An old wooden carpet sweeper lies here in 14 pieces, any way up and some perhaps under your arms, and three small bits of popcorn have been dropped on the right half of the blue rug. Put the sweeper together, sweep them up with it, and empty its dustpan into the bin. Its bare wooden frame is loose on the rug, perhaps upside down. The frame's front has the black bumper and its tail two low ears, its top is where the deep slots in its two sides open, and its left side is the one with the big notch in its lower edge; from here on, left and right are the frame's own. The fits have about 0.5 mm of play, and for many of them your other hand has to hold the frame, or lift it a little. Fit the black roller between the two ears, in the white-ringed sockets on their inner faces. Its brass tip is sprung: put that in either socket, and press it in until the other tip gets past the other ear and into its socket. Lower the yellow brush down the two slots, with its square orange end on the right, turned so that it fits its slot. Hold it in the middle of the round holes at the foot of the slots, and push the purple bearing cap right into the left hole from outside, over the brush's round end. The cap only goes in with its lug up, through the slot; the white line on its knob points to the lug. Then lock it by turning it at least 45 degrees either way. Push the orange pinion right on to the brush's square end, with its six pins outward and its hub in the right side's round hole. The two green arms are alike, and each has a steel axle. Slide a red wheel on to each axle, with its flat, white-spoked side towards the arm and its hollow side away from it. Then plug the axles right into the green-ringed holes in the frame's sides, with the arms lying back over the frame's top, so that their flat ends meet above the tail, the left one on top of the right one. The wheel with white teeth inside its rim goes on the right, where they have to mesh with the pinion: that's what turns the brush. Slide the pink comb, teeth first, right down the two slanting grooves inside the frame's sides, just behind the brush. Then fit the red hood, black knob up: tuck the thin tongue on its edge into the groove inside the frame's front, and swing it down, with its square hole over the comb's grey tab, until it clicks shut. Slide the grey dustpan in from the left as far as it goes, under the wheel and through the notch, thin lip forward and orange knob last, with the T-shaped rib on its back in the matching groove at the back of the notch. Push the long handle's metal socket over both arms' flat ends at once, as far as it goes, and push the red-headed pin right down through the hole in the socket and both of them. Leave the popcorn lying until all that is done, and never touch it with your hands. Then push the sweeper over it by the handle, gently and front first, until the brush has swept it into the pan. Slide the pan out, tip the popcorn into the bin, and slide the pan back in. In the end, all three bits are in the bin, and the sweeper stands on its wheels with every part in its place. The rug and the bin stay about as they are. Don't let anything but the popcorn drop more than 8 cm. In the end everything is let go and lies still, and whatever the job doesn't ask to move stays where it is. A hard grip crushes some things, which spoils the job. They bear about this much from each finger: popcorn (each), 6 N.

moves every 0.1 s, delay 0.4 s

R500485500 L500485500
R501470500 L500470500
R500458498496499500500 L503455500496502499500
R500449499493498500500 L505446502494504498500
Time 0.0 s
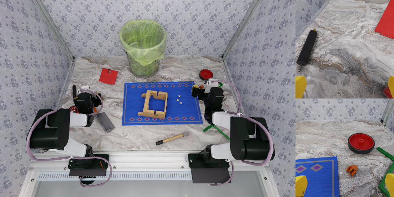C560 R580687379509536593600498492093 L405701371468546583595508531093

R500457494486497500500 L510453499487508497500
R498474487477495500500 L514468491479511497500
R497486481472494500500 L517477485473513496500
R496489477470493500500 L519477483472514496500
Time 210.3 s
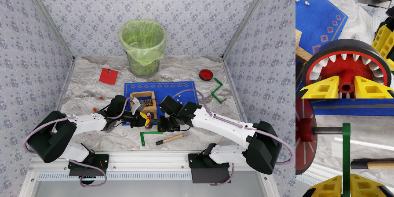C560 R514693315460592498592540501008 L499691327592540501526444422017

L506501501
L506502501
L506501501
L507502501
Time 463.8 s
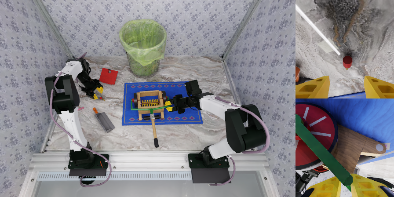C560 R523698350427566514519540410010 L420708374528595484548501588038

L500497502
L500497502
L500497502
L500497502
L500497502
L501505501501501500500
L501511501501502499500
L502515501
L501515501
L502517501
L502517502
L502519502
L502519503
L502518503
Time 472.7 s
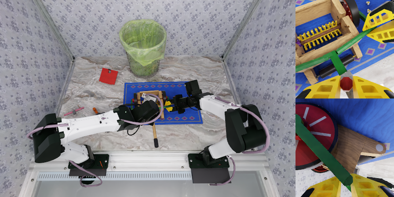C560 R523698350427566514519540410010 L502682335536576555591486460012

L502492503502498497490
L501494502
L500495501
L500496500
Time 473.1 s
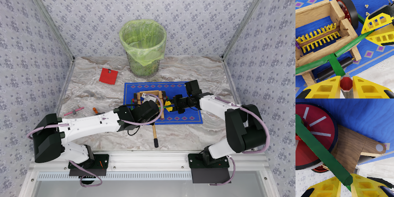C560 R523698350427566514519540410010 L503682335537574556590485460012

L500496500
L501496500
L501497500
L501497500
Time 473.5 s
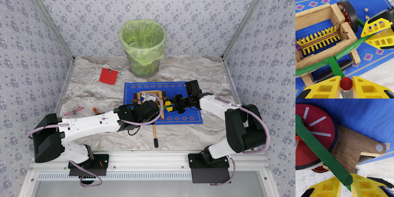C560 R523698350427566514519540410010 L503681336537573558591484461012

L501497500
L501497500
L501497500
L501497500
L500497500
L501497500
L501498500
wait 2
L499500502497500501490
L498501503495499501490
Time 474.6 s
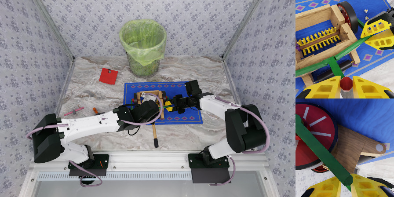C560 R523698350427566514519540410010 L503680336537572558591484461012

L497504502492499502490
L495511499489500504490
L493517497488500505490
L493520496488501506490
L495523494489501506490
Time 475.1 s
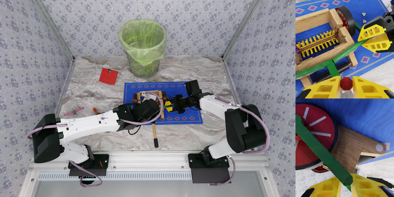C560 R523698350427566514519540410010 L504678337539571558591482461012

L497523493491502506490
L497523494492502505490
L498522494493502505490
L497523494493501505490
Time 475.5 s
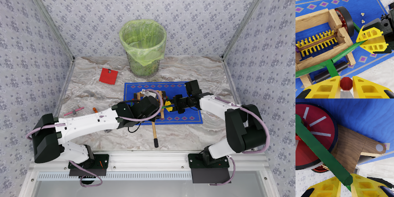C560 R523698350427566514519540410010 L504676337539574555591480463012

L497523495494501505490
L496524496494501505490
L496525495494501506490
L496525495494501506490
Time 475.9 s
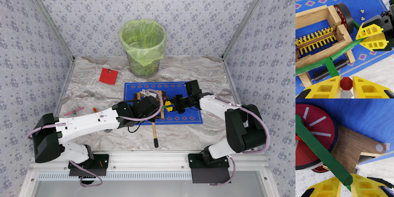C560 R523698350427566514519540410010 L504677336539575554590479462012

L496525496494501506490
L496524496494501506490
L496524495494501505490
L496521495494501505490
L495515496496501504490
L496509498497500502490
L496506498
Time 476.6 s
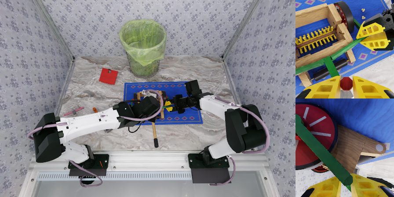C560 R523698350427566514519540410010 L504678336539576553591480463012

L497504499
L497504499
L497504499
L497504499
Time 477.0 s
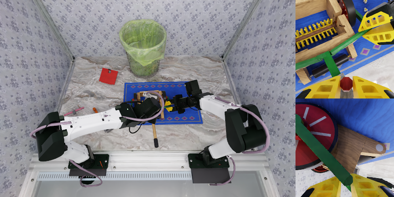C560 R523698350427566514519540410010 L504682335537578550591481462012

L497504499
L497503499
L497503499
L497503499
L497503499
L497502499
L497502498
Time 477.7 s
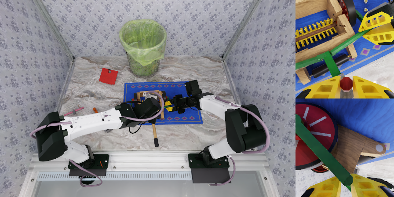C560 R523698350427566514519540411010 L504682335537578550591480463012

L498502498
L499501499
L499501499
L499501499
L499501499
hold
L499501499
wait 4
L498499501
L496497504500499501490
L497496503
L498494502502500500490
L502493501504501499490
L503492501506501498490
L502492502507500497490
L501492503509500497490
L501489504510500497490
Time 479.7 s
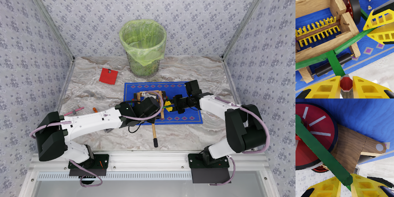C560 R523698350426566514518540410010 L503683335536579549591481464012

L501486505512499497490
L501486505511499498490
L501486505509499498490
L501485505508499499490
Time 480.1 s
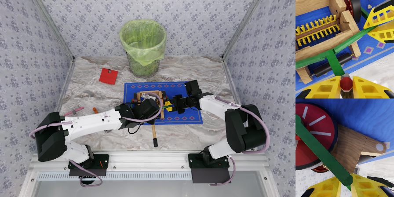C560 R523697350426566514518540410010 L503685335537578550591480463012

L501485505508499499490
L501485505508499499490
L501486506507499499490
L500486506506499498490
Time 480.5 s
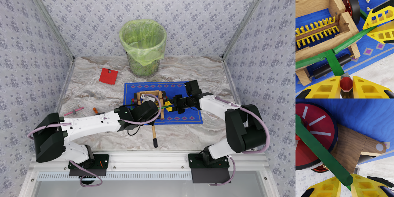C560 R523697350426566514518540410010 L503685335538576552591480463012

L500488506504499498490
L500489505504498498490
L501492505503498498490
L501494505
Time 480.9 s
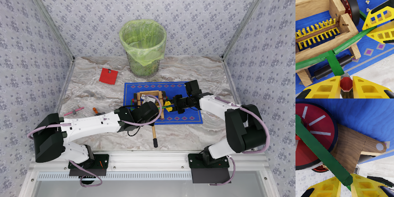C560 R523697350426566514518539410010 L503685335538575554591482462012

L501495504
L501496504
L502497503
L502498502
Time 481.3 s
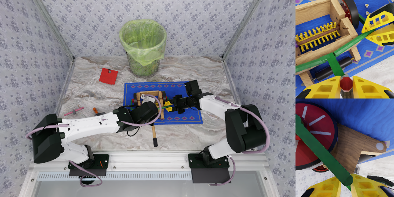C560 R523697350426566514518539410010 L502683335538574556591483461012

L503500501
L506500499498502498490
L507500498498502498490
L507500498498502498490
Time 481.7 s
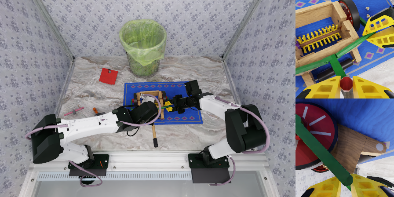C560 R523697350426566514519540410010 L502682336537573558591484462012

L507500498498502498490
L506499499498502497490
L505499500498501497490
L503497502499501497490
L501496504500500497490
L501495504501499497490
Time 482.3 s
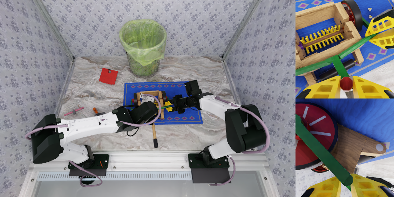C560 R523698350426566514519540410010 L501682336536573558591484463012

L502494503501500496490
L502494502501500497490
L502494502501500497490
L502494503501500497490
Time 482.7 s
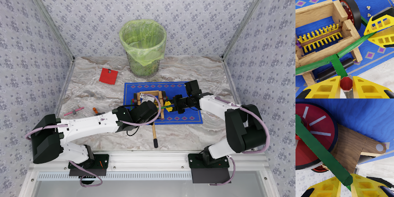C560 R523698350426566514519540410010 L502682336537573557591483462012

L502494503501500497490
L502494503502500497490
L502494502502500497490
L502495501501500497490
L501496501
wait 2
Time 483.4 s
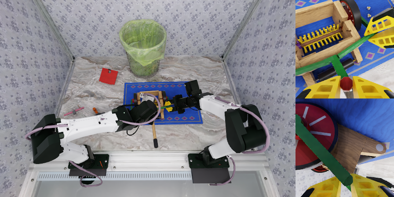C560 R523698350426566514519540410010 L502682336538573557591482462012

hold
hold
L499502499
L499502499
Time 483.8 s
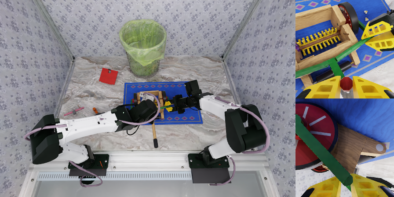C560 R523698350426566514519540410010 L502681337540572558590480462012

L499502500
L499502500
L499502499
L499502499
L499502498
L500502498
L501502496
L502503495500501500490
L502503495
L501504495
L502503495
L503503494
L503503494
L503503493
L503503494
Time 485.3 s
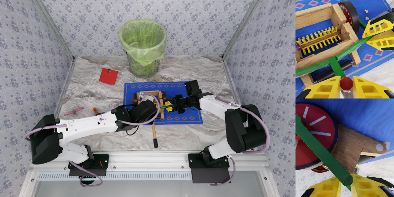C560 R523698350426566514519540410010 L502681336540572557590481462012

L503503494
L502503494
L502503495
L502502496
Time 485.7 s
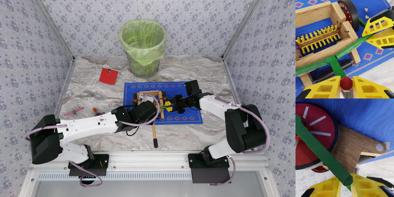C560 R523698350426566514519540410010 L502682336540572557590480462012

L501501496
L501501496
L501501496
L501501497
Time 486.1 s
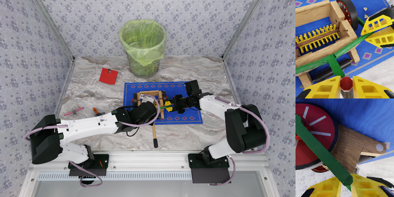C560 R523698350426566514519540410010 L502683335540572557590480461012

hold
hold
hold
hold
hold
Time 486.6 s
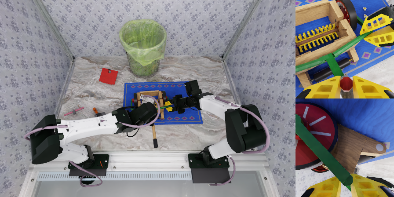C560 R523698350426566514519540410010 L503683335540571557590480461012

hold
L500502499
L500503499
L500504499
L500505499
L501505498
L501505498
L501505498
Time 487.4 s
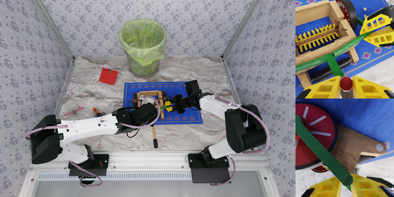C560 R523698350426566514519540410010 L503683334540571558590480462012

L501505498
L501505498
L501505498
L500505498
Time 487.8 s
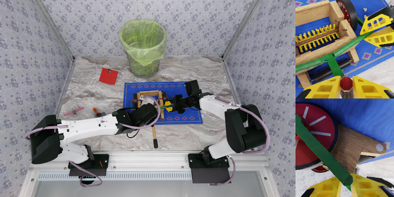C560 R523698350426566514519540410010 L503683335540571558590480462012

L500505498
L500505498
L501504498
L501503498
L501503498
L501503498
L500503499
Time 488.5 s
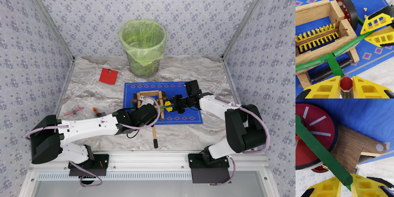C560 R523698350426566514519540410010 L503683334540571558590480462012

L500502499
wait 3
L500502499
L500504498
L500506497
L501508497
L501507497
L501508496
L501509496
L501507496499500500490
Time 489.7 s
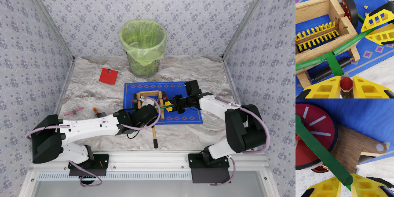C560 R523698350426566514519540410010 L503685334540571558590481462012

L500504497
L500501498
L500501498
L500501498
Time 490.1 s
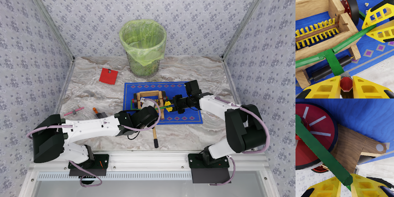C560 R523698350427566514519540411010 L503687333539572558591481462012

L500501498
hold
hold
hold
hold
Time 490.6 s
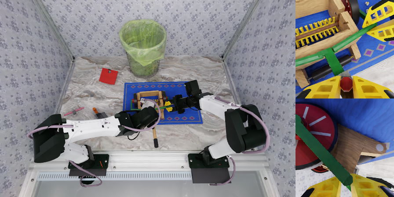C560 R523698350427566514519540411010 L503687333539572558591480463012

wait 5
L500501499499500500524
L500501499499500500524
L499501499500500500519
L493503503
L493503503
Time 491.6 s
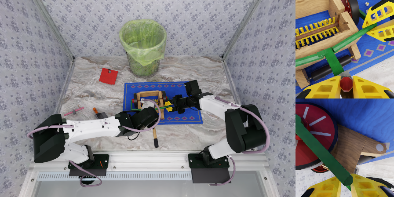C560 R523698350427566514519540411010 L503687333539571558591480463014

L494503502
L494503502
L494503502
L494503502
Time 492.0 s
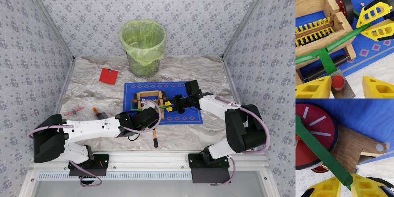C560 R523698350427566514519540410010 L505687332542570558590478461034

L495502502
L495502502
L496502501
L496502501
L497502501
L497502500
L497502500
L497502500
L497502500
L498502500
L498502500
L498502500
L498502500
L503497501
L504496502
L504496502
